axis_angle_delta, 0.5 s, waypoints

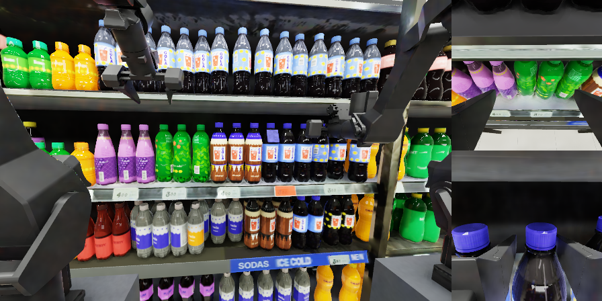R 452 -346 214, 100 -4 6, -4 -100 0, 41. L 352 250 287, 77 1 -64, 1 -100 0, 86. Camera -134 77 194, 99 -8 -11, -8 -100 1

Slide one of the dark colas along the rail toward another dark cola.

right position: 0.1 -0.1 0.2; rotation: 0.26 -0.11 -0.96 2.6; gripper: 1.8
left position: 0.0 0.0 0.0; rotation: 0.07 -0.89 -0.45 0.1
